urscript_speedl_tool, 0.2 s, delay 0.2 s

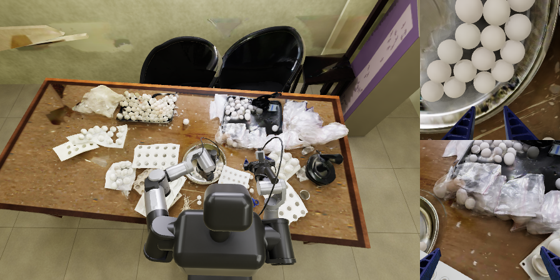R 228 1194 528, -12 56 82, 99 -2 15, 103. L -63 1369 470, 0 100 1, 76 0 -65, 30. Camera 1426, -2 88 48, 100 2 0

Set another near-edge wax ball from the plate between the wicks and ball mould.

speedl(in_tool([0.000, 0.000, 0.000, 0.00, 0.00, 0.00]), a=5) # right
rq_move(0) # right
speedl(in_tool([0.017, -0.007, 0.003, 0.00, 0.00, 0.00]), a=5) # left
rq_move(182) # left
